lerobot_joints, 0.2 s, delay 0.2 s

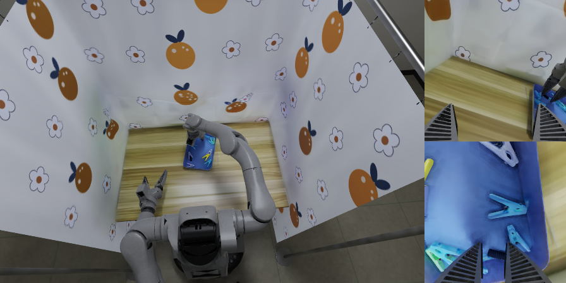R joints 28 5 -137 -53 16 7 54, 636 -2 25, 26 -9 -96, 46 89 4, 34. L joints 142 -16 -10 -167 -17 32 -12, 345 253 153, 92 -3 -40, 11 -95 31, 119. Camera -146 -44 1385, 48 -3 -88, -8 -100 -1
{"right_j1.pos": 28.0, "right_j2.pos": 5.0, "right_j3.pos": -136.8, "right_j4.pos": -53.2, "right_j5.pos": 16.5, "right_j6.pos": 6.5, "right_j7.pos": 53.8, "right_grip.pos": 28, "left_j1.pos": 141.9, "left_j2.pos": -16.2, "left_j3.pos": -10.0, "left_j4.pos": -166.6, "left_j5.pos": -16.9, "left_j6.pos": 31.8, "left_j7.pos": -12.2, "left_grip.pos": 99}

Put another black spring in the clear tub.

{"right_j1.pos": 26.4, "right_j2.pos": 5.5, "right_j3.pos": -134.8, "right_j4.pos": -50.4, "right_j5.pos": 14.7, "right_j6.pos": 7.8, "right_j7.pos": 55.3, "right_grip.pos": 30, "left_j1.pos": 141.9, "left_j2.pos": -16.2, "left_j3.pos": -10.0, "left_j4.pos": -166.6, "left_j5.pos": -16.9, "left_j6.pos": 31.8, "left_j7.pos": -12.2, "left_grip.pos": 99}
